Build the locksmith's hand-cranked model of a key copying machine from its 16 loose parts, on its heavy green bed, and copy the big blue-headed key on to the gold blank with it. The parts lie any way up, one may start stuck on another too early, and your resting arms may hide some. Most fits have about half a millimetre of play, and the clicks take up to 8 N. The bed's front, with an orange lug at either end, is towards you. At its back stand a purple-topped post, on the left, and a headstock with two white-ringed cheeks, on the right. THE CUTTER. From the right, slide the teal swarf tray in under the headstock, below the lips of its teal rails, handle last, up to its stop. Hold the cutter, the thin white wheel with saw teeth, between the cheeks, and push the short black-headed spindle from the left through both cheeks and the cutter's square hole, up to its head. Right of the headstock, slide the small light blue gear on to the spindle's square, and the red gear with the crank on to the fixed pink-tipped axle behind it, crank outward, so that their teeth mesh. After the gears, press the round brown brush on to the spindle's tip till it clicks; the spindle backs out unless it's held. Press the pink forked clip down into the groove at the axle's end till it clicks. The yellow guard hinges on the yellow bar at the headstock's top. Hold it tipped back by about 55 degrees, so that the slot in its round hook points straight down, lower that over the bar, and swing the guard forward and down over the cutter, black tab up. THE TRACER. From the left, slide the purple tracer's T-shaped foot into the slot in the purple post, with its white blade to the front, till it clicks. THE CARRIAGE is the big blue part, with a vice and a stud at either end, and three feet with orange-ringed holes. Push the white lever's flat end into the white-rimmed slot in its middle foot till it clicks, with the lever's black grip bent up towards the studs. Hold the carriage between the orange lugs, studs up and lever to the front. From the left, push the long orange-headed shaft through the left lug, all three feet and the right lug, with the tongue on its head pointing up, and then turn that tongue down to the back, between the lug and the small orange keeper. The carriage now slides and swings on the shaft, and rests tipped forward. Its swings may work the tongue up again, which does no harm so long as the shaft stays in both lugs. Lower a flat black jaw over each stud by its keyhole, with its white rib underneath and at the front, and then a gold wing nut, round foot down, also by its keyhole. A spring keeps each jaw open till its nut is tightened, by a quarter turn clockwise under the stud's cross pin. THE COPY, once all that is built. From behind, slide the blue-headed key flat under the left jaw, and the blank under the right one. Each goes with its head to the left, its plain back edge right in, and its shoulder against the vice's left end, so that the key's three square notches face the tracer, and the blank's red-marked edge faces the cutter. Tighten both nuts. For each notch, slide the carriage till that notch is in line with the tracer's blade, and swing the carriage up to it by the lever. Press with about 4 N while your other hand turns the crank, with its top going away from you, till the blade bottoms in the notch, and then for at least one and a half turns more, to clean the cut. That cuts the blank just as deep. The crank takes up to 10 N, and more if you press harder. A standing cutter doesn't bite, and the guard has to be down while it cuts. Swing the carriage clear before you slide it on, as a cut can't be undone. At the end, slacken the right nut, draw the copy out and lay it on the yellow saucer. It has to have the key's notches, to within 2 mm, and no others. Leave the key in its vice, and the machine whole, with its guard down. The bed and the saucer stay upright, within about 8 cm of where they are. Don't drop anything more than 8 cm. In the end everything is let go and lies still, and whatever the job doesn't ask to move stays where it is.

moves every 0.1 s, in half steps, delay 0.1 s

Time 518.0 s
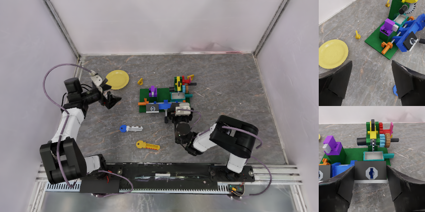C561 R514709368499499600600503501065 L438692378572530562565501424081

R504502500
hold
hold
hold
